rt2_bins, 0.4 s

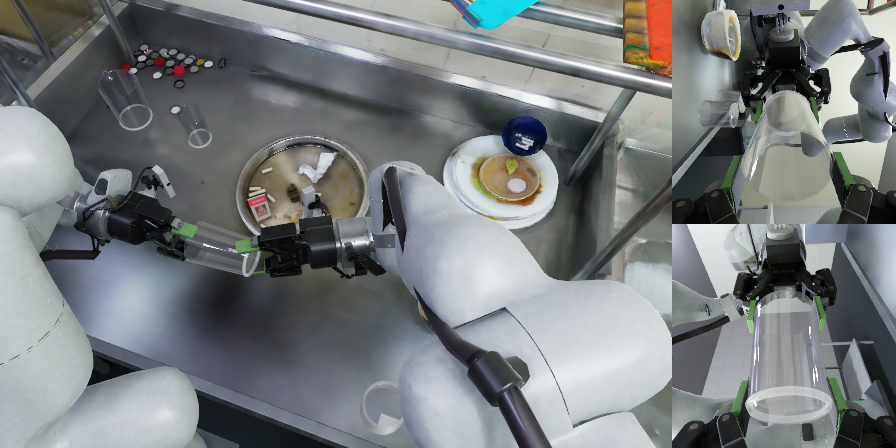R 335 280 231, -47 88 0, -1 -1 -100, 68. L 334 365 231, 0 -100 -1, 0 -1 100, 77. Camera 1 -10 974, 51 18 -84, 33 -94 0

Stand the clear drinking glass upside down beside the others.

0 128 128 128 128 129 128 174 128 129 127 129 128 128 149
